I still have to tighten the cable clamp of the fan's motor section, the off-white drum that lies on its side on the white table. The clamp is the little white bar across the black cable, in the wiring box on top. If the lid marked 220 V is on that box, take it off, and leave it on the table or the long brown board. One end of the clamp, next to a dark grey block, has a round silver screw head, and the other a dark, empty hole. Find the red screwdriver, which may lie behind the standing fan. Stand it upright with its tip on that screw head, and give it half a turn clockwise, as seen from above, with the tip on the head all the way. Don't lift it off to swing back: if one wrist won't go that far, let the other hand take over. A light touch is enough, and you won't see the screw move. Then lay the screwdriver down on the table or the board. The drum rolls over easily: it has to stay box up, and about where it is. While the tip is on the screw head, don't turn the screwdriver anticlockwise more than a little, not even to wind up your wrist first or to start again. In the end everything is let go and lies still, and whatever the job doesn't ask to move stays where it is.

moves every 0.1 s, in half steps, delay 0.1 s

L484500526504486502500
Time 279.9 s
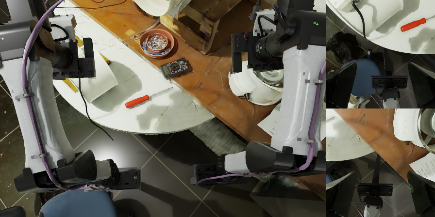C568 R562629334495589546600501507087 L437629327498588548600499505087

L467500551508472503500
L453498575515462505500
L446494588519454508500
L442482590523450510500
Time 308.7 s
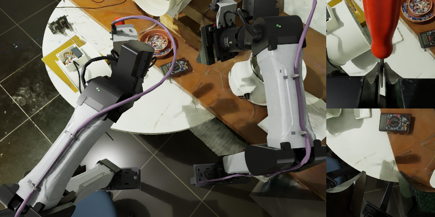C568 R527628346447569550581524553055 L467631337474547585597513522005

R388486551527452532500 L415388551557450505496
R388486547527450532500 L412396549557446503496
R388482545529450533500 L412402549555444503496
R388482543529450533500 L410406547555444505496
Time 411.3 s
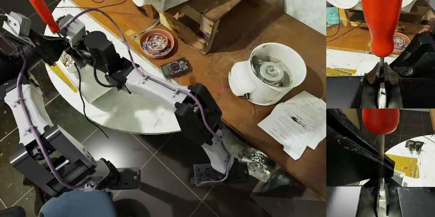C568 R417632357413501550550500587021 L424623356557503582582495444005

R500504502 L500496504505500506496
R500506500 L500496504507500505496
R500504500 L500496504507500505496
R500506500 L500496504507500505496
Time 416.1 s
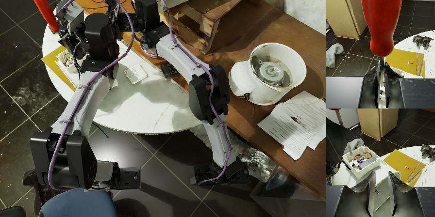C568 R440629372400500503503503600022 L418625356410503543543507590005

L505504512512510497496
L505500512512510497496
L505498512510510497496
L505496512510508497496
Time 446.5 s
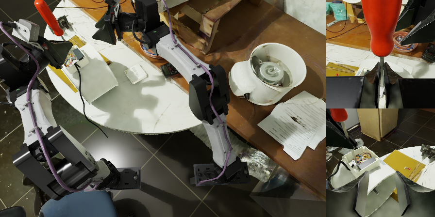C568 R440629372400500503503502600045 L424628358550502587587497450005

hold
hold
hold
R495502494
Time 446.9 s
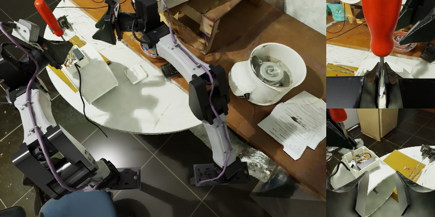C568 R440629372400500503503502600045 L424628358551502586586498449005

R491504489500496500500 L500498500500502500496
R487508485
R484510481500492498500 L502498498500504500496
R484512479500492500500
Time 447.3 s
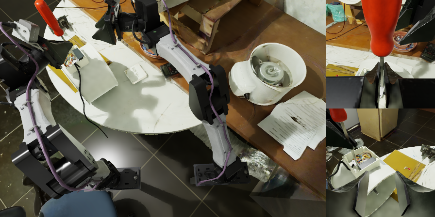C568 R440629372400500503503502600045 L424628358552502586586498449005

R479514474500490500500 L500498500500506500496
R475516470500488498500
R471520467500486498500
R471522467500486498500 L500498500500504500496
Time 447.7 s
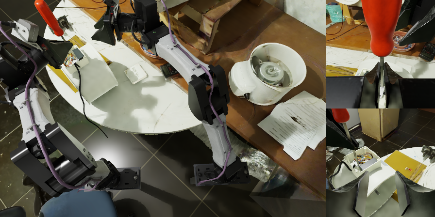C568 R439629370400500501501502600045 L424628358554502584584498447005

R471524469500486498500
R471526473500486498500 L500498498
R471530473500486498500 L500498498500504500496
R469532473500486498500
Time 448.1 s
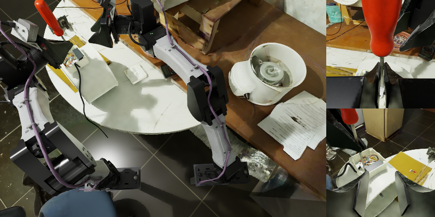C568 R437629367400500497497502600045 L424628358555502583584498445005

R469534475500486498500 L500498500500504500496
R467536475500486498500
R468538477500486500500 L500498500500504500496
R468534477500488500500
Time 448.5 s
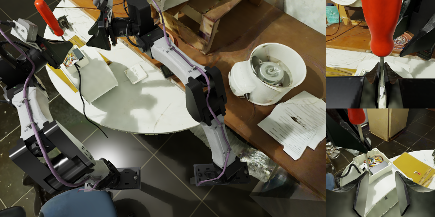C568 R434630364400500494494503600045 L424628358557501582582498443005

R467532475500488500500 L500498500500504502496
R469532475500486500500
R469534475500486498500 L500498500500504502496
R467538475500486498500
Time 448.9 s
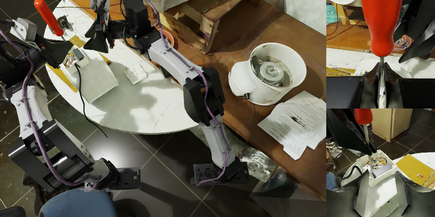C568 R432631362400500490490502599045 L424628358558502581581497442005

R468536477498486498500 L500498500502506502496
R467530475500486500500 L500498500502504502496
R469526475500488500500 L500498500502504502496
R470524477500488500500
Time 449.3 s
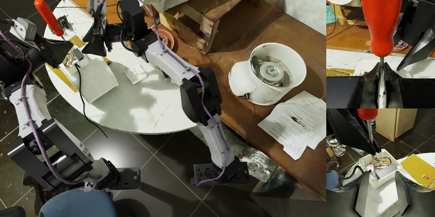C568 R430634359401500487487503599045 L424628358560502580580497440005

R470524477500488500500 L500498500502504502496
R468526479500490500500
R468528479500490500500 L498498500502504502496
R468526481500492500500
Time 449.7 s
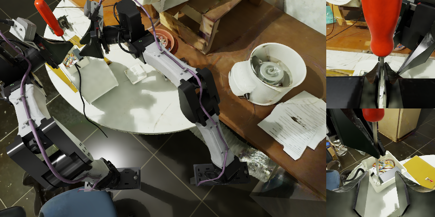C568 R427634357401500484484503599045 L424628358561502579579497439005

R468524483500492500500 L500498500502504502496
R468522485500494500500
R469522487 L498498500502504502496
R469524489
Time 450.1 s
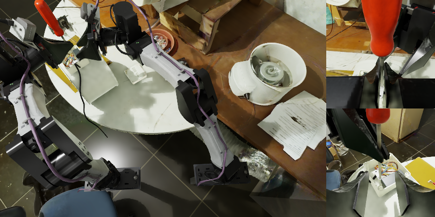C568 R425635356402500482482502598045 L425628358563502578578497437005

R469526491 L498498502502504502496
R469526493 L500498500500504502496
R469526493
R467526493498500498500 L502498498500504500496
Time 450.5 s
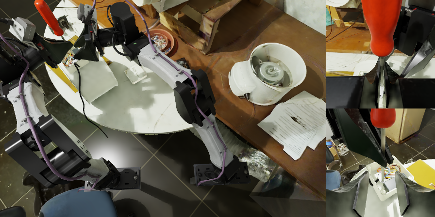C568 R423634355402499481481501598045 L424628358564502577577498436005

R467528493
R467530493 L502498500500506498496
R466532497496504496500
R472532499495504494500
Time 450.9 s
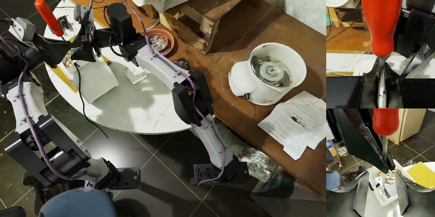C568 R421634354402499481481500598045 L424628358566502575575499434005

R476532500495504494500
R480532500495502494500
R482534502495502494500
R482536500493502495500
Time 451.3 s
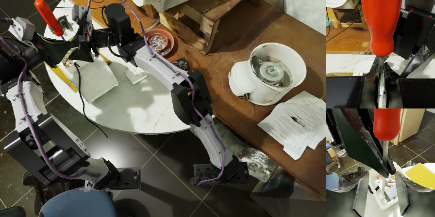C568 R420633354402498482482499598045 L424628358566501575575498434005

R482538500493502495500
R484534500495500494500
R490524499496500496500
R498508500
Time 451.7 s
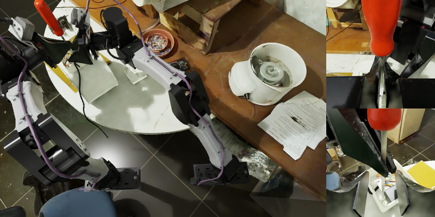C568 R417639354402500482482503598045 L424628358566501575575497434005

R502496500
R504492500
R504492500
R504492500
R504494500
R502494500
R502494500
R502494500
R502494500
R502494500
R502494500
R502494500
R502494500
R502494500
R502494498
R502494498
R502496500502500500460 L500502500
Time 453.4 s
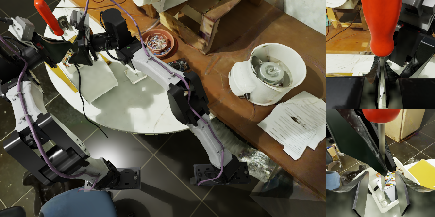C568 R417639354402501482482503598045 L424628358566501575575498434005

R502498500502500500460
R502496500502500500472
R500496498500498500495
hold
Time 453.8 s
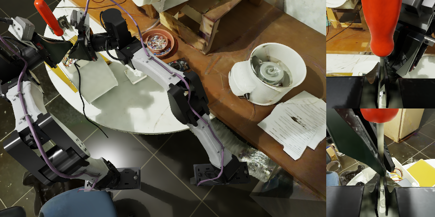C568 R417639354401501483483502599005 L425628358567501575575498433005

hold
hold
hold
hold
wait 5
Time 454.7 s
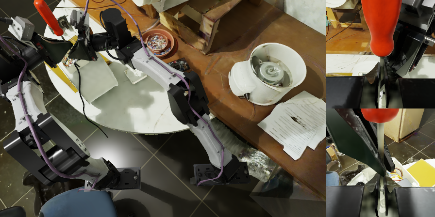C568 R417639354401501483483502599005 L425628358567501575575497434005

hold
hold
hold
hold
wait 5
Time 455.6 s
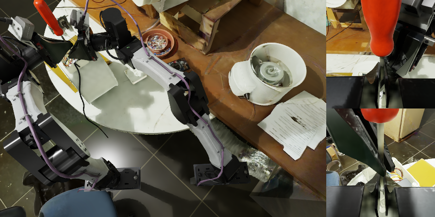C568 R417639354402501483483502598005 L424628358567501575575498434005

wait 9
R502500500
R502504500
hold
hold
R500504498
R500504498
R500504498
R502504498
hold
R502504498
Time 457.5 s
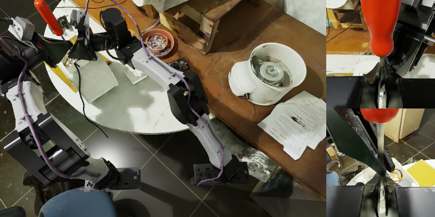C568 R417639354402500483483502598005 L424628358567501575575499433005

R502504498
R502504498
R502504498
hold
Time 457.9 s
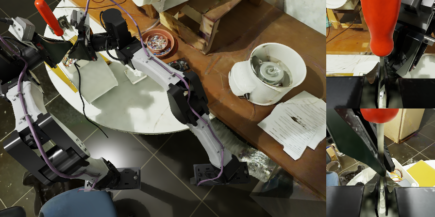C568 R417639354402500482482502598005 L425628358567501574574499433005

hold
hold
hold
R500504500
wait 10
L500500500498500500540
L500500500498500500540
L500498500498500500535
R498502504 L506496495498504498508
R499502506 L510496495498506498505
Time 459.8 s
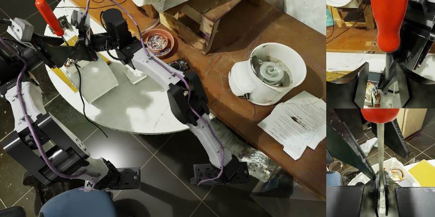C568 R418639353402500481481503598005 L422628358564502577577500436049

R499502506 L512496495498506496500
R498502504 L512496495498506496500
R498502504 L510496495500506498500
R498502504 L510496495500506498500
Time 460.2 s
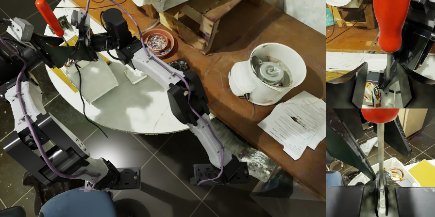C568 R418639353402500481481504598005 L422628358564502577577500436049

R498502504 L510496495500506498500
R498502504 L510496495
R496502504 L510496495
R498500504 L501496486500504498500
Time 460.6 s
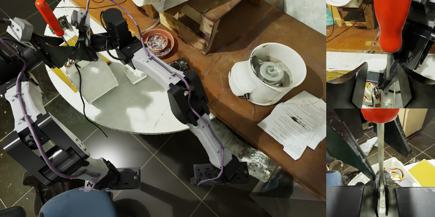C568 R418639353402500481481503598005 L422628358564502577577499436049

R498500504 L490496475500502498500
R498500504 L481498466500498498500
L472498461500494500500
L458498460502486502500
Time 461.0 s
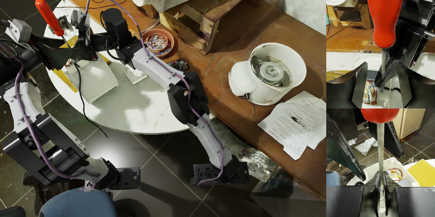C568 R417639354401501483483502598005 L422629355567501575575495434050

L450494459505480506500
L444496459507476507500
L440498462507474509500
L432502462509472511500
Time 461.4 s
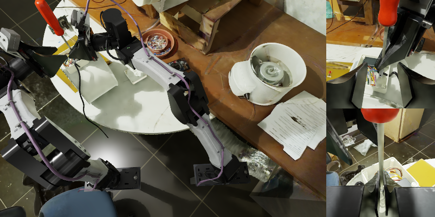C568 R417639354401501483483502599005 L415630349561501579579491440050

L428502465509470511500
L424502463509468513500
L424496465510466515500
L422494465510466517500
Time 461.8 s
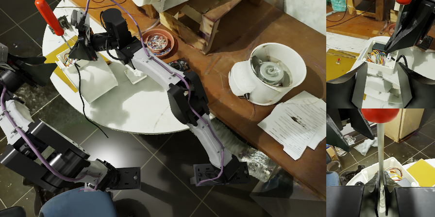C568 R417639354401501483483502599005 L405634343551501586586490449050

L420496464510464515500
L439492476510470515500
L459488488508478515500
L474484499508482515500
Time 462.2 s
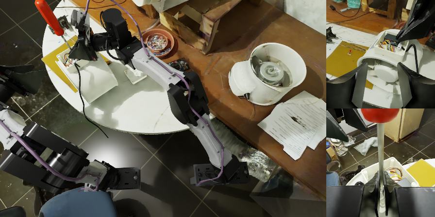C568 R417639354401501483483502599005 L398635339543501590590491457050

L476482500508484515500
L476482500508484515500
L478482500508484515500
L480484500507486513500
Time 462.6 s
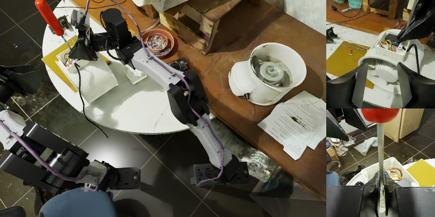C568 R417639354401501483483502599005 L397634339541501591591493459050

L484488498505490512500
L488496499503494506500
L494500501
hold
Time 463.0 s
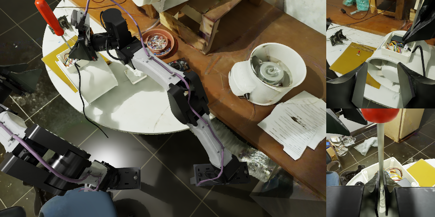C568 R417639354401501483483502599005 L395633338537501593593497463050

hold
hold
hold
R498500500500502500496
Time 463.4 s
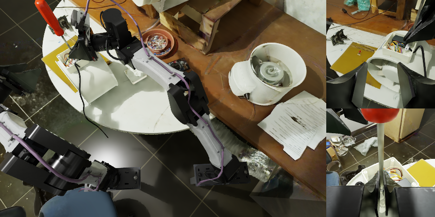C568 R417639354402501483483502598005 L395633339537501593593498463050

hold
R500500502500506500496
R498500502500506500496
R498500502500508500496
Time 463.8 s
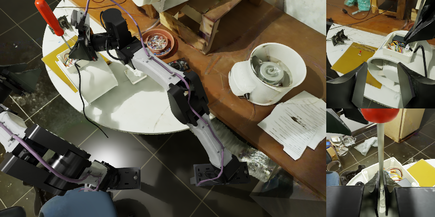C568 R417639354402501483483502598005 L395633339537501593593498463050

R498500502500510500496
R498500502500510500496
R498498502500512500496
R496498504502512502496
R496498504502512502496
